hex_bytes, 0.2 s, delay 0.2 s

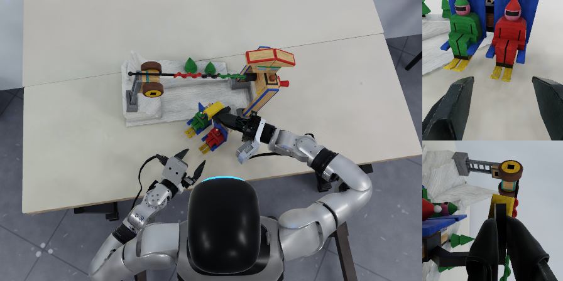R 26 847 332, -94 -1 34, 3 -100 5, 8. L -46 938 254, 56 28 78, 82 -3 -58, 52. Camera 1013, 0 95 31, 100 0 0

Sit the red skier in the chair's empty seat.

7A686279E7E76807FDFFF7FF8038068008008005B0
